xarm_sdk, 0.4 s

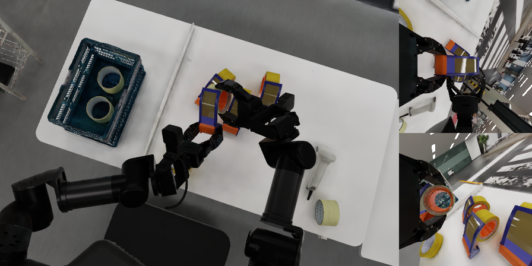R 562 -51 191, 26 77 -58, -64 -31 -71, 85. L 471 -57 168, 81 -29 -51, -4 -90 44, 60. Camera 235 -78 1293, 18 4 -98, 30 -96 1
right.set_servo_cartesian([562.1, -50.7, 190.8, -129.3, 24.2, -37.2])
right.set_gripper_position(724)
left.set_servo_cartesian([470.8, -56.6, 167.9, 139.0, -47.7, 29.9])
left.set_gripper_position(513)

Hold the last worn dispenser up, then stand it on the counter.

right.set_servo_cartesian([564.6, -101.3, 210.6, -129.7, 23.7, -38.0])
right.set_gripper_position(373)
left.set_servo_cartesian([474.2, -46.9, 161.8, 140.3, -47.9, 30.0])
left.set_gripper_position(163)
